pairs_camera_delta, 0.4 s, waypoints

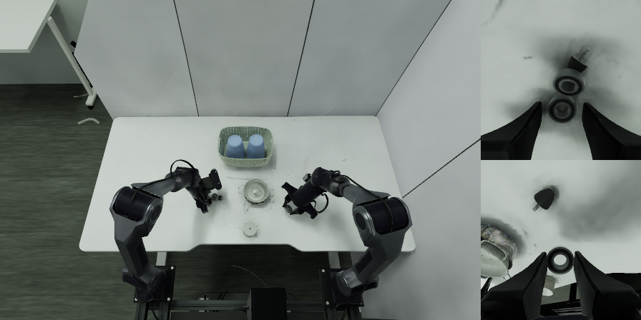R 176 173 1002, -35 52 78, 68 71 -17, 31. L -133 148 1063, 16 44 88, 31 83 -47, 47. Camera 1015, -1 -48 -88

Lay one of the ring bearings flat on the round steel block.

R: position x=-18 y=+25 z=-27 rotation rx=+11.4 ry=-11.7 rz=-24.9 grip=-31 | L: grip=-1
